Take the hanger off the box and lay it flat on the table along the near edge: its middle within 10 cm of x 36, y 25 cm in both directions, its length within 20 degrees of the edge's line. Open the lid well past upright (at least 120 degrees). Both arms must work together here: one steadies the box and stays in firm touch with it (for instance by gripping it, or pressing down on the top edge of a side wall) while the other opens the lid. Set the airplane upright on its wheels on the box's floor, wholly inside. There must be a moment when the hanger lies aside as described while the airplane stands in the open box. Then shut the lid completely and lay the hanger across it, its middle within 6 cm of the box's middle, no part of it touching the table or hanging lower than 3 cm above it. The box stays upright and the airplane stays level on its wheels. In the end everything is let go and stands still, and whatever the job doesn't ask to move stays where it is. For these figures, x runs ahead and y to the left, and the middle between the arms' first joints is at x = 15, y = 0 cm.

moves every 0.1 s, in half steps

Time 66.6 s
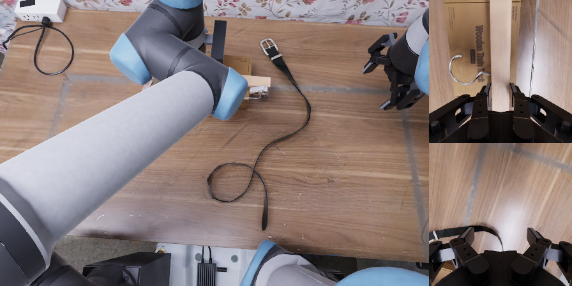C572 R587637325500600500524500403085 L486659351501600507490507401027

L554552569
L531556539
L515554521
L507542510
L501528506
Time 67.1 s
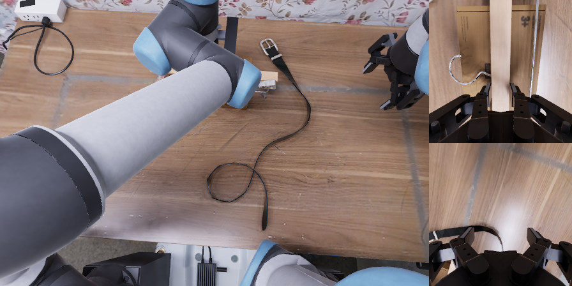C572 R587637325500600500524500403085 L491665357501600507490507401027

L499518502
L497512500
L497510500
L497508500
L497508500
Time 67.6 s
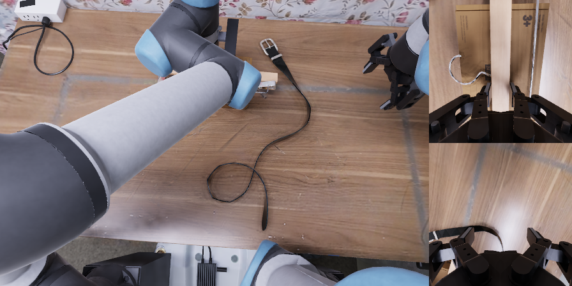C572 R587637325500600500524500403085 L492667358501600507490507401027

L498506499
L498504499
hold
hold
hold
hold
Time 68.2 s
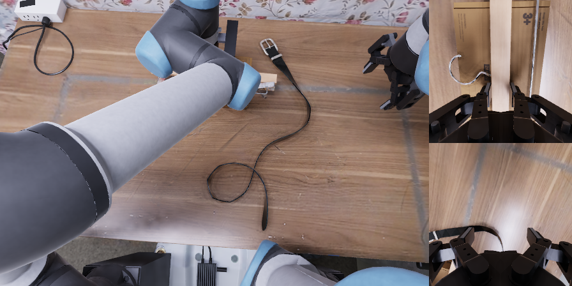C572 R587637325500600500524500403085 L491668357500600506490506401027

L500498500500502500519
L500498500500502500519
L500498500500502500519
L500498500500502500519
L500498500500500500514
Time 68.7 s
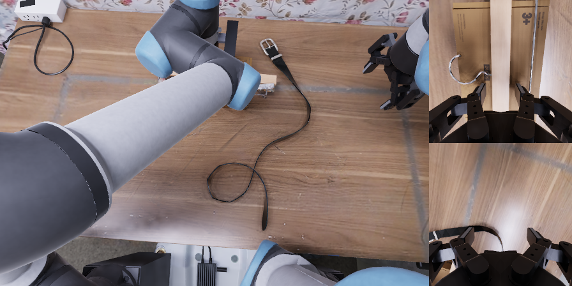C572 R587637325500600500524500403085 L491668357500600506489506401046

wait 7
L502480501
L502462501
L498428499
L495400496
L474378481
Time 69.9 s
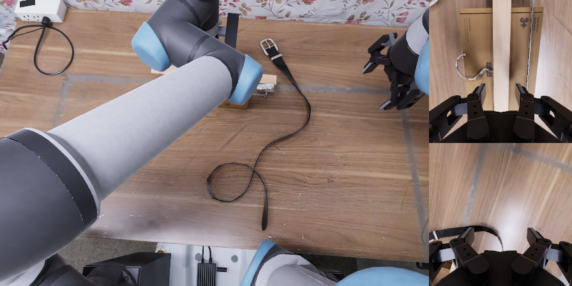C572 R587637325500600500524500403085 L491660357500600506489506401046

L454364464
L427370444
L407378428
L391388416
L384396408
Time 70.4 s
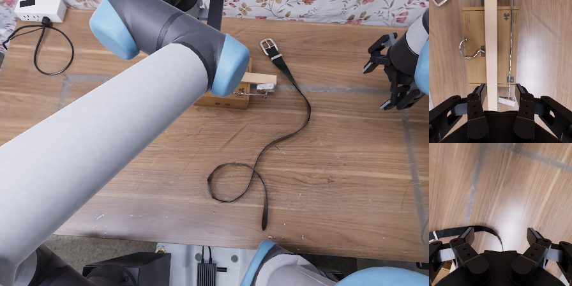C572 R587637325500600500524500403085 L481641349500600507489507401046

L387408411
L393418415
L411434428
L428450443
L452468460
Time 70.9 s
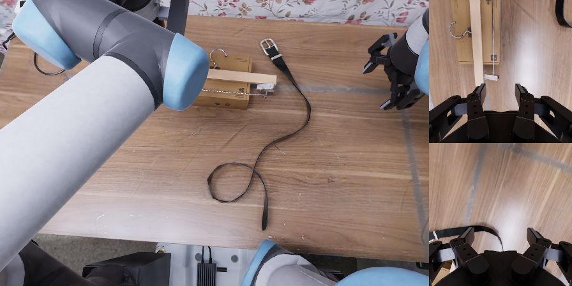C572 R587637325500600500524500403085 L466629338500600507489507401046

L469482475
L483492485
L491498491
L495502494
L497504498
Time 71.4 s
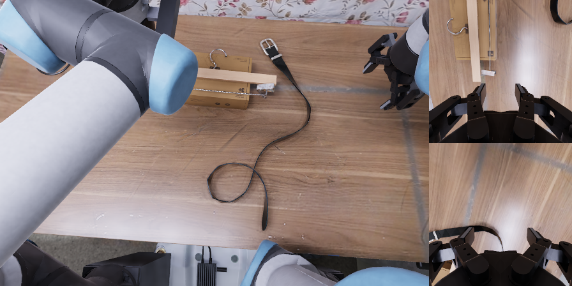C572 R587637325500600500524500403085 L463627336500600507489507401046

L497504498
L498504499
hold
hold
hold
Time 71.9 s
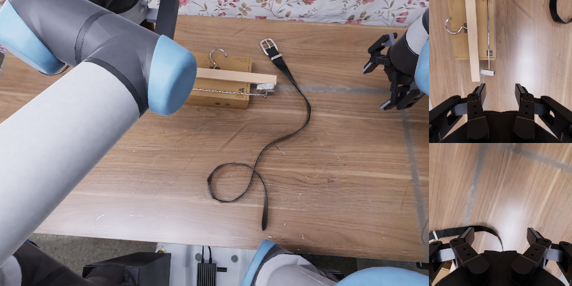C572 R587637325500600500524500403085 L463627336500600506489506401046

hold
hold
hold
hold
hold
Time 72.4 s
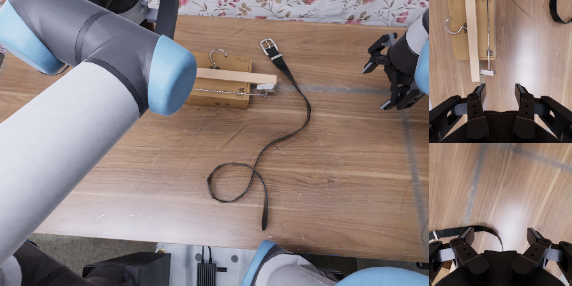C572 R587637325500600500524500403085 L463627336500600506489506401046

hold
hold
hold
hold
hold
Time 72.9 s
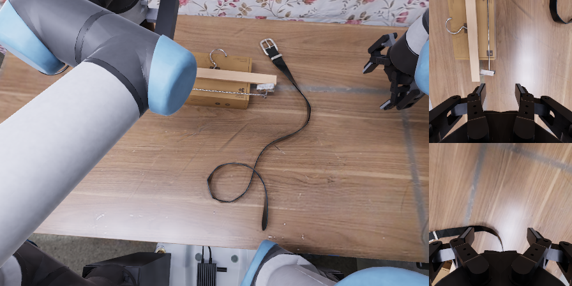C572 R587637325500600500524500403085 L463627336500600506489506401046

done
